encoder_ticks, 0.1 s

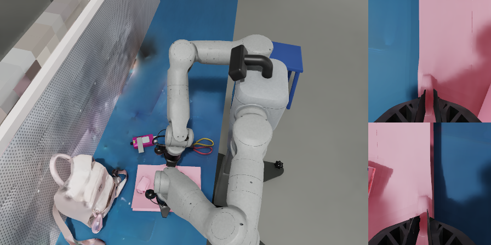R joints -177 100 146 -93 173 -8 -58, 294 133 56, 19 3 -98, 15 -99 0, 9. L joints 4 -2 33 -123 -130 29 50, 269 324 54, 11 2 -99, 17 -99 0, 9. Camera 119 661 1174, 11 -57 -82, -98 -19 0
32,3188,3714,990,4013,1958,1391,9,2092,2022,2419,644,566,2377,2623,9

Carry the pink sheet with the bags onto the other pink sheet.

29,3205,3695,1006,4024,1957,1408,0,2102,2016,2427,655,580,2371,2607,0
